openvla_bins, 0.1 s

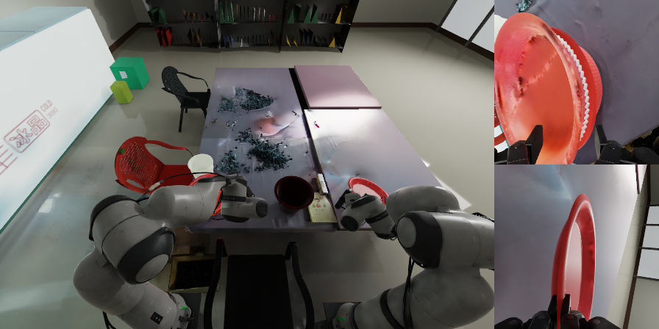R 636 196 1106, 61 -14 78, 35 -83 -43, 8. L -112 220 1067, -49 15 86, 52 84 15, 55. Camera 1096, 0 -66 -76

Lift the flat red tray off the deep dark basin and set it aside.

127 132 132 125 126 130 0 126 129 132 128 128 128 158
